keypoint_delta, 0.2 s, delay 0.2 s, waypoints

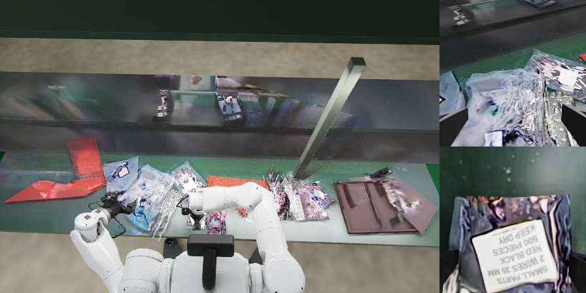R -131 1368 425, -17 99 -1, -5 0 100, 89. L -433 1146 464, 32 58 75, 91 2 -41, 90. Camera 1387, -1 84 54, 100 1 0

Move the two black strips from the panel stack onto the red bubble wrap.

R500499499499501497502500507
